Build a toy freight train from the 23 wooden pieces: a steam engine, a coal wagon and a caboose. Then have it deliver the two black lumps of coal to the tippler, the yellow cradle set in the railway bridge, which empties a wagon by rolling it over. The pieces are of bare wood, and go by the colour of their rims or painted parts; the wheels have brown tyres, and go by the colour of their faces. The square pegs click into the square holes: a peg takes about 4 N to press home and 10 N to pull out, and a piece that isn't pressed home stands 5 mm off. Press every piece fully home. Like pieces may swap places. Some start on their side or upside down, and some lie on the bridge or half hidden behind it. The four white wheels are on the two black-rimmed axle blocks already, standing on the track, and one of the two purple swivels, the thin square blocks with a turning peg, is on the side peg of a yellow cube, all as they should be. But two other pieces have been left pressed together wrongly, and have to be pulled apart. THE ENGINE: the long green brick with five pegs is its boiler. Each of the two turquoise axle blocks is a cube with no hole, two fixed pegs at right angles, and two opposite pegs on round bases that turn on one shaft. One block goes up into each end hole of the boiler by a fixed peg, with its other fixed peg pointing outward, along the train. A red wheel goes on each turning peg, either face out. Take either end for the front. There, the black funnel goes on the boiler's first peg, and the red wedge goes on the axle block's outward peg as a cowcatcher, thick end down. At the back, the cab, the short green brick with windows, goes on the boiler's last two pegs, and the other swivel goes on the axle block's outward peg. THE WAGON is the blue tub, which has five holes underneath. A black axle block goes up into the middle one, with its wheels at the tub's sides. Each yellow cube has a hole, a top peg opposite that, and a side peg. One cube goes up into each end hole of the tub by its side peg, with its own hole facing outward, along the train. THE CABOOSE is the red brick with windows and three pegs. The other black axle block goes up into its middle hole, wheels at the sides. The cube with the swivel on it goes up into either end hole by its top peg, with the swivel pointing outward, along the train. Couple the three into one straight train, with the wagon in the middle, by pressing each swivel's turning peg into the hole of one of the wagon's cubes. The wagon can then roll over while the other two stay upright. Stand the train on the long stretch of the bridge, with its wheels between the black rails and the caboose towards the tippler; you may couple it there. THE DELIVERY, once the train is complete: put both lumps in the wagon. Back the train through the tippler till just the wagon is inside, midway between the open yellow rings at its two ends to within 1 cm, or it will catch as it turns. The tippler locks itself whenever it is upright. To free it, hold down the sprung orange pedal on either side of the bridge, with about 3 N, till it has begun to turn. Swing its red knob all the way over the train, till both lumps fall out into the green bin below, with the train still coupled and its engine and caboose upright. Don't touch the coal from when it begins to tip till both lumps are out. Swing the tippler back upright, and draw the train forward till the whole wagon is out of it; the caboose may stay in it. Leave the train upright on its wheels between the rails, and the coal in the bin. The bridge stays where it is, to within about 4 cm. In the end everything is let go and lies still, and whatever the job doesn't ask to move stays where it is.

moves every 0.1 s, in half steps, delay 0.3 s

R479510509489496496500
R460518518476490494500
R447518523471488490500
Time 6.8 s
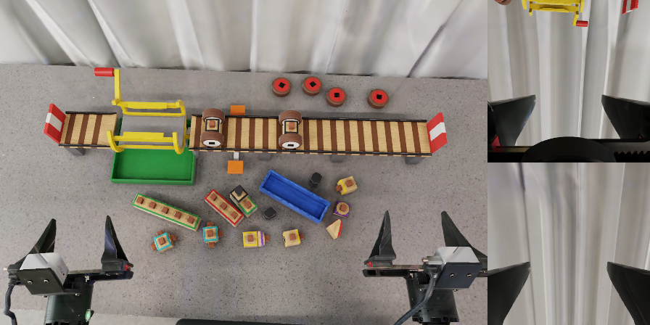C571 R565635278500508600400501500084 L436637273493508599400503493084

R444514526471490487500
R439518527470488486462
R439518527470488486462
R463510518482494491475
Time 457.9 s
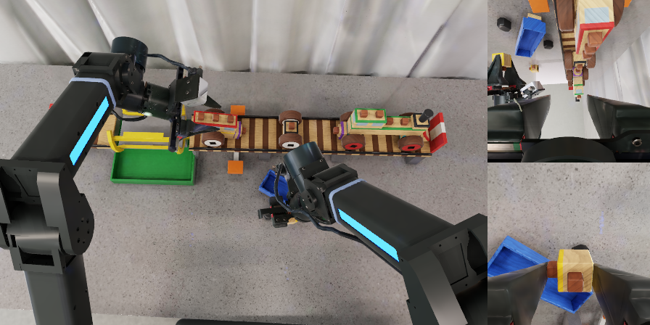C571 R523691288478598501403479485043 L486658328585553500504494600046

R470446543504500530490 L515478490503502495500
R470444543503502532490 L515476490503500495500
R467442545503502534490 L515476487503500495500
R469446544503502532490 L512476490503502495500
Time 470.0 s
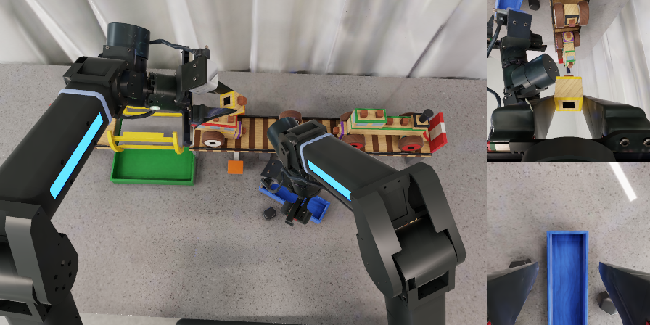C571 R538696295524596485450499414067 L494639326589544510495487599031

R506520501
R506520501
R506520501
R504518502
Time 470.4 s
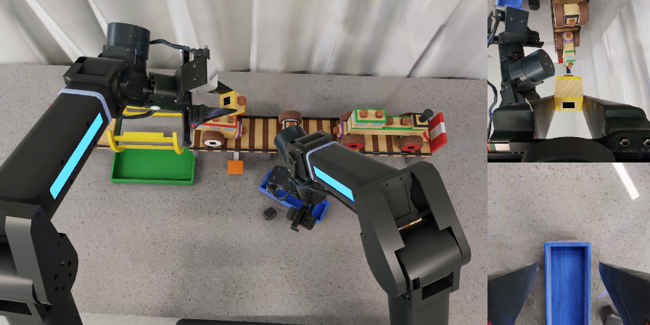C571 R540701294524596487450500414067 L494639326589544511495487599031

R503516500
R503516500
R503512500
R501508502
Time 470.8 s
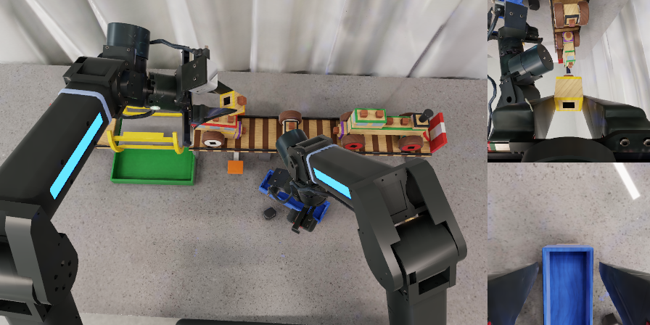C571 R541704293524596487450501414067 L494639326589544511495487599031

R501504502
R501502502501498502460
R501502502498498501460
R501500502498498501460
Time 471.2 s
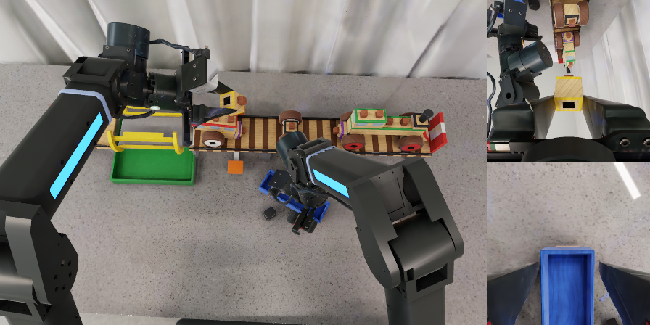C571 R541706293523596487450501414067 L494639326589544511495487599031

R500500500500498500460
R500500500500498500460
R500500500500500500460
hold
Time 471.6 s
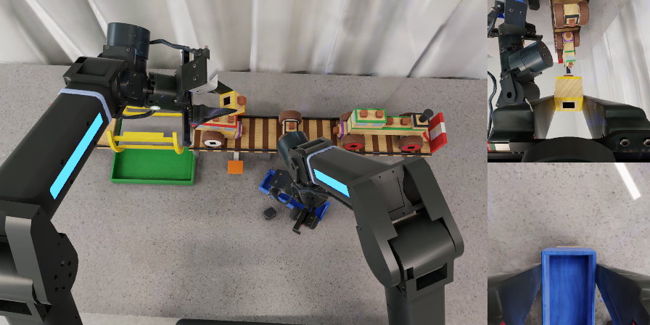C571 R541706294523596487450501413052 L494639326589544511495487599031

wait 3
R500476500 L510496502511504501490
R500452500 L518490503521508501490
R500428500500502503490 L525488502530510501490
R498420501 L527492501530510501490
R498448501 L517500502520504502490
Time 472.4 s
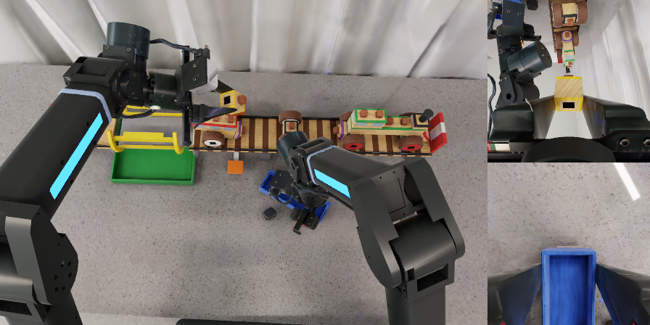C571 R541704293524596487450500413052 L495639327590543511496483599031

R496456498498508510490 L514504501518504503490
R495452497497516515490 L514506501521504503490
R493448501496524524490 L517508499524504504490
R491458505497530528490 L519508497524504504490
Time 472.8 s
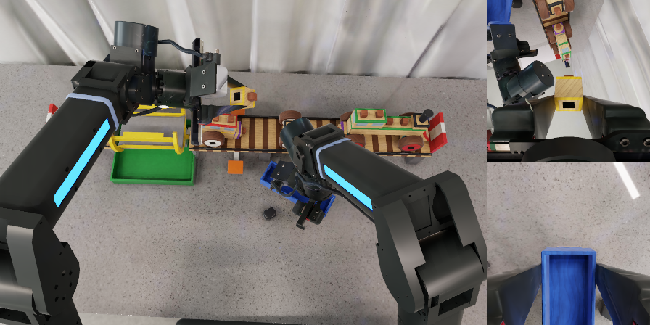C571 R541693294522597487450500414052 L499636327591540513501468595031

R487468500496534532490 L517508499524504504490
R486468502496534532490 L517510499524504504490
R484468503497536534490 L516514497523502502490
R485468504497536534490 L515512496521502503490
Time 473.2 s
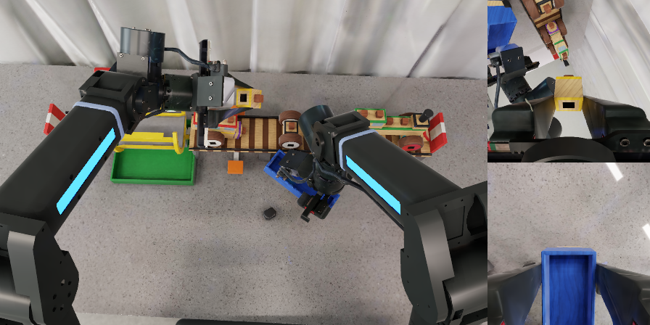C571 R541686294509598483441492420052 L502636326591539515504456590031

R484468506497534534490 L513512497521502503490
R484468506497534534490 L513510497521502503490
R482468507497534534490 L513512497520502502490
R484466508497534534490 L513512497518502503490
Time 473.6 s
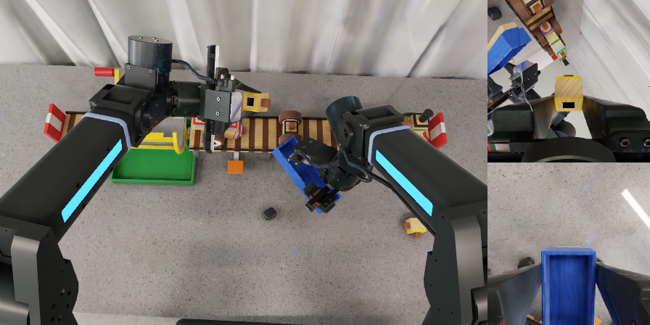C571 R540681294484597481427475437052 L505637325592536518507443582031

R483466511500534534490 L512510498517500502490
R483464511500536534490 L512510498517500502490
R482464513500536534490 L512510498518500503490
R483464514498534535490 L512512498518500503490
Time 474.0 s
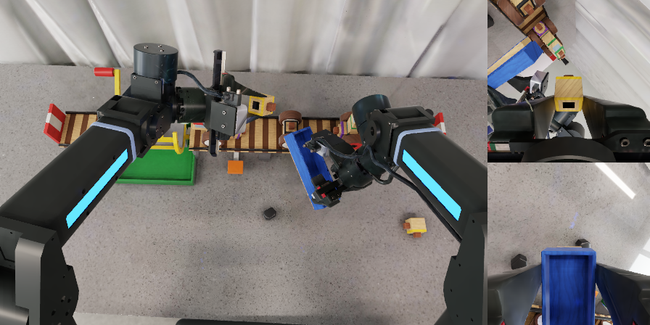C571 R538676294462591484421459454052 L507638324592534519509433574031

R484464516499534537490 L513512497518502503490
R486462514501534536490 L513512497517502502490
R486460514501534536490 L512512498517500502490
R486460517501534536490 L512512498517500502490
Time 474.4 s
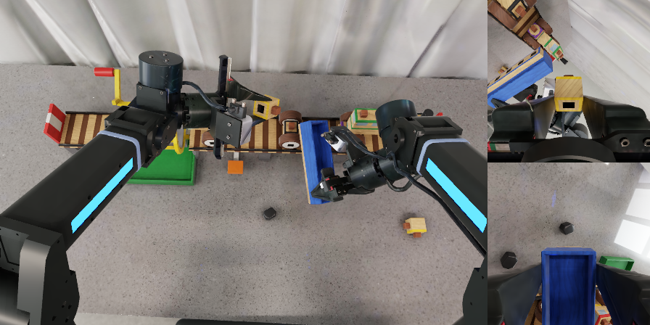C571 R537671295443582492422443473052 L510639323593531521510425566031

R486460517500534534490 L512510498517500502490
R487458519500534534490 L513510497518500503490
R488458520501534536490 L513512497518500503490
R490458519501534536490 L513512497520500502490
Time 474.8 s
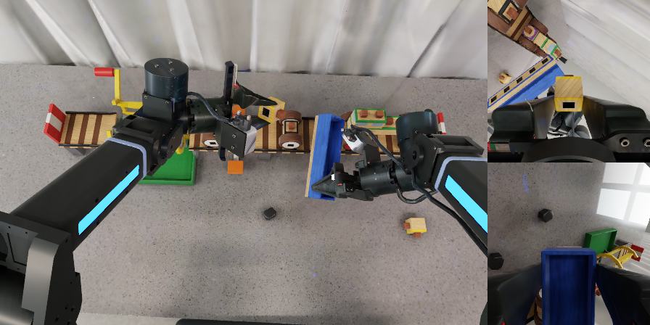C571 R535667295429571503429430488052 L512640322593529522512419558031

R490458519503532534490 L513514497520500502490
R491456520503532534490 L513516497520500502490
R494456521504532533490 L513518494520500502490
R494456521504530533490 L512522493518500500490
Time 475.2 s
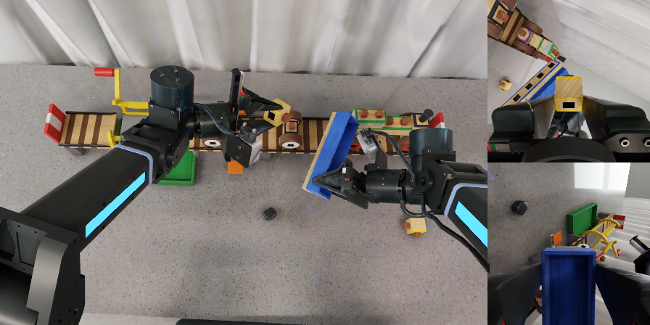C571 R534663296420557518443418504052 L514640321594526523513413548031

R494456518504528530490 L514526491521500501490
R494454518504526530490 L514526491521500501490
R496456517505524527490 L514528488521500501490
R494456515505522525490 L513528487523500499490
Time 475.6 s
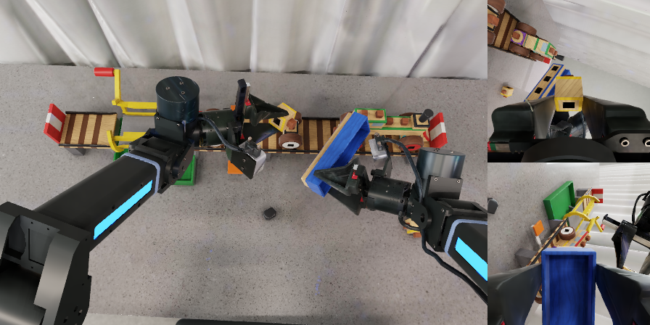C571 R533658297416541536463409518052 L517642319595522524513407534031

R496460514505522522490 L513528484521500501490
R497462515505520519490 L511526485518498500490
R499468514507516515490 L508520488513498500490
R500470513509512511490 L508516491508496501490
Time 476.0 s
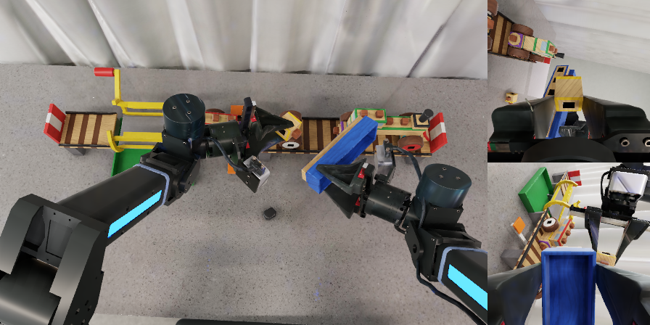C571 R532654298417529548481405524052 L519645316596517524513403520031

R500476510508510509490 L506512492506496501490
R499478508506508508490 L508510491
R499478508506508508490 L508510491503496500490
R501478507506508508490 L508512491
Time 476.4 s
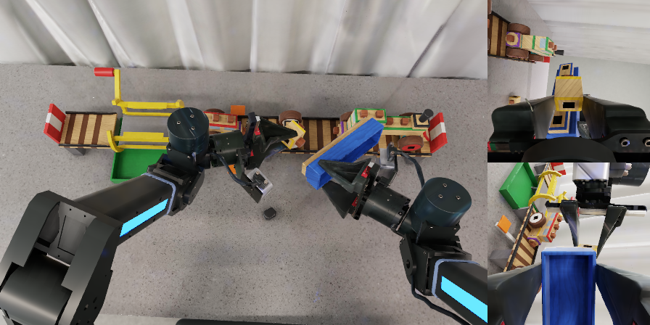C571 R531651299420522556492404525052 L521647313596514524512401511031

R501480507507508505490 L505510493
R499482506507504502490 L502510499
R499484506507502502490 L498508501
R499484506508500501490 L498508501
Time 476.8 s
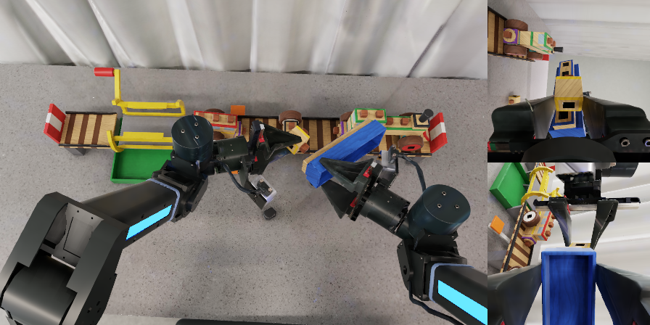C571 R531649300422519560497404526052 L523648311596513524512401508031

R499484506508500501490 L500508503
R501486504507500499490 L500504503
R500488503506500501490
R500492503
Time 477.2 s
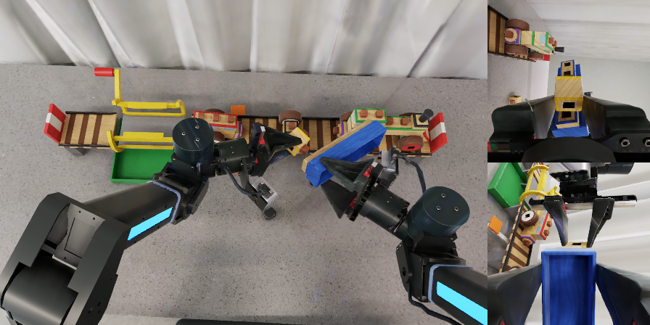C571 R531649300422518560498403526052 L523648310596514525512401508031

R501494502
hold
hold
hold
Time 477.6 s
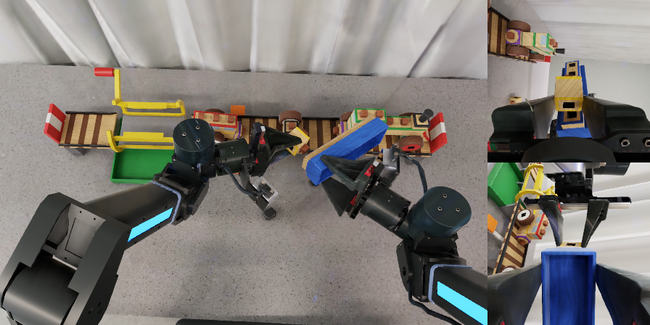C571 R531648301422516561498403524052 L523649311596514526512401509031

L507498489501500502490
L512496480504500502490
L513494481
L508494488
L503494495
L504492492
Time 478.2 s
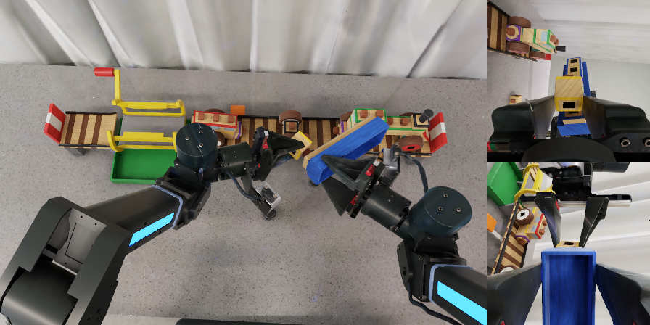C571 R531647301422516561498403523052 L524649308596515526513401509031

R501502502 L502488490
R503504503499502498490 L500484490
R504506505 L500482490502506499490
R505508503497504500490 L498484491502506499490
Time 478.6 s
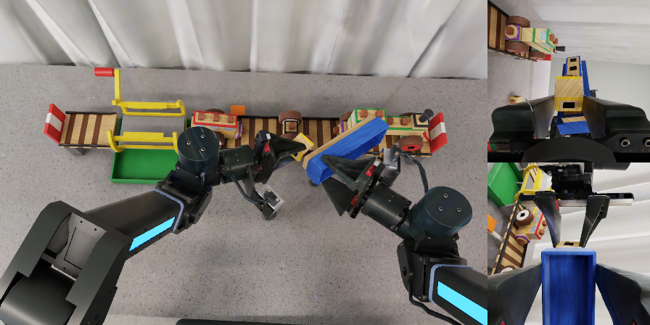C571 R531647300422516561498403523052 L524648308595515527513401508031

R505508503 L498488491503506497490
R504508502496506498490 L497490497504506499490
R505510503496506498490 L501488494504506499490
R507512505496506498490 L502488493504504499490
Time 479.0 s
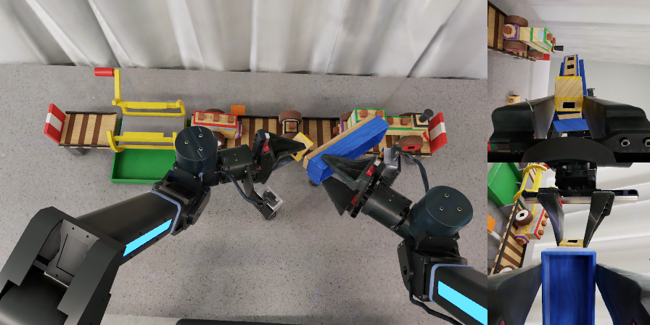C571 R531647301422515561499403523052 L524647307595515527513401509031

R507510505499506498490 L503490495499510493490
R507508505 L506492492493516488490
R504504505499504498490 L509494492486524480490
R503500503 L512496493480528475490
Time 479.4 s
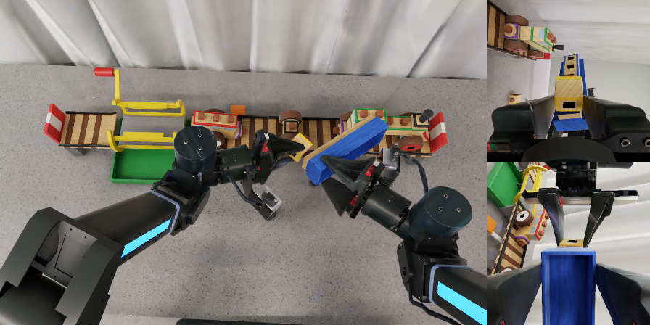C571 R531647300422516561499403523052 L524647307595516527514401509031

R498498501500500500490 L514496486482528478490
R497494500 L513496479487526485490
R496494501 L516492466488524492490
R496494501 L522490451487526497490
